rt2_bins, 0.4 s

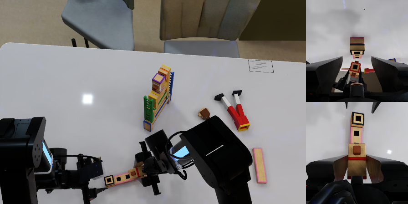R 295 25 60, 6 54 -84, 94 25 23, 31. L 275 140 54, 16 -69 -71, 97 22 0, 58. Camera 6 -11 1023, 50 -2 -86, -4 -100 1

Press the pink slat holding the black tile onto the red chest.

0 128 128 128 128 128 128 255 129 124 118 128 127 128 74
